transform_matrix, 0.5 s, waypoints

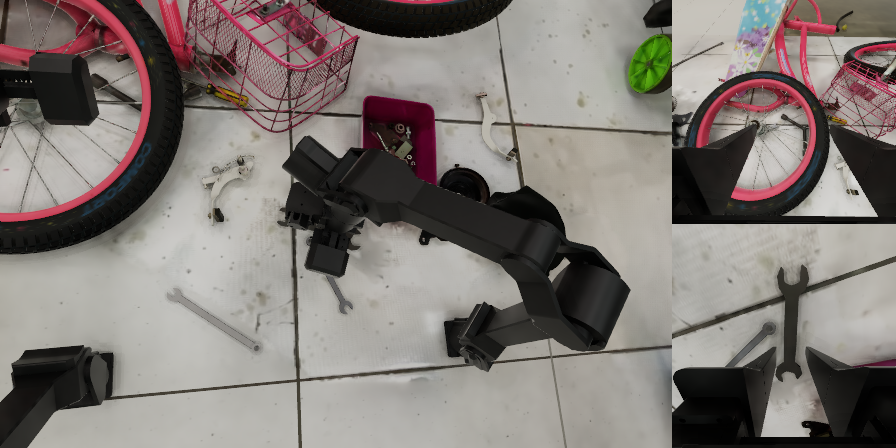R 212 -70 38, 0 0 -100, 94 -33 0, 34. L 346 307 272, 75 -1 -67, -1 -100 1, 86. Camera 74 75 702, 20 -22 -95, -8 -97 21
right matrix: 0.330 0.944 0.002 0.212 0.944 -0.330 0.003 -0.070 0.004 0.001 -1.000 0.038; gripper: 0.034
left matrix: 0.666 -0.013 0.746 0.346 -0.004 -1.000 -0.013 0.307 0.746 0.006 -0.666 0.272; gripper: 0.086

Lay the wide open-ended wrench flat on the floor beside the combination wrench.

right matrix: 0.332 0.943 0.006 0.212 0.943 -0.332 0.000 -0.070 0.002 0.005 -1.000 0.011; gripper: 0.032
left matrix: 0.665 -0.011 0.747 0.346 -0.004 -1.000 -0.012 0.307 0.747 0.005 -0.665 0.272
